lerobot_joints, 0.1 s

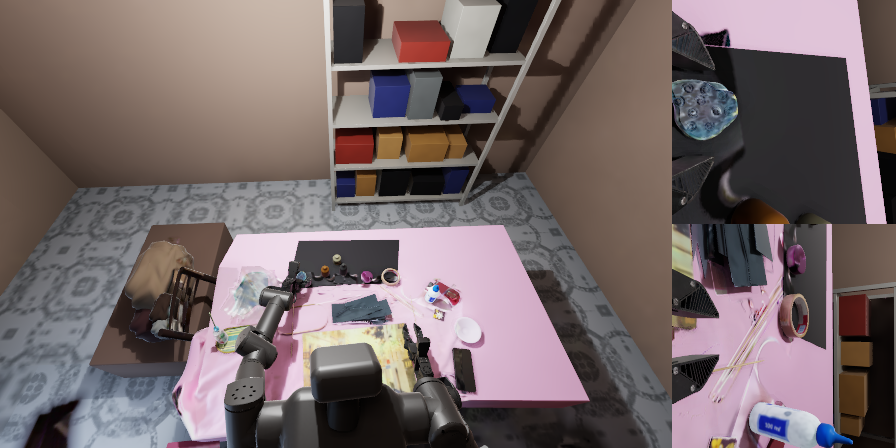R joints 34 -26 4 -103 -26 -4 -10, 383 -328 58, 91 -1 -40, -1 -100 0, 34. L joints -46 13 -40 -39 34 28 -2, 673 182 16, 67 -18 -72, -25 -97 1, 78. Camera -64 6 1385, 62 -1 -78, -3 -100 -2
{"right_j1.pos": 33.5, "right_j2.pos": -26.3, "right_j3.pos": 3.8, "right_j4.pos": -103.4, "right_j5.pos": -25.5, "right_j6.pos": -3.8, "right_j7.pos": -10.1, "right_grip.pos": 32, "left_j1.pos": -46.0, "left_j2.pos": 12.8, "left_j3.pos": -40.1, "left_j4.pos": -39.0, "left_j5.pos": 34.1, "left_j6.pos": 28.1, "left_j7.pos": -1.9, "left_grip.pos": 72}

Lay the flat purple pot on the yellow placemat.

{"right_j1.pos": 22.9, "right_j2.pos": -25.1, "right_j3.pos": 6.5, "right_j4.pos": -108.9, "right_j5.pos": -27.2, "right_j6.pos": 14.9, "right_j7.pos": -14.5, "right_grip.pos": 43, "left_j1.pos": -47.6, "left_j2.pos": 11.6, "left_j3.pos": -40.5, "left_j4.pos": -35.3, "left_j5.pos": 33.6, "left_j6.pos": 26.7, "left_j7.pos": -3.0, "left_grip.pos": 37}
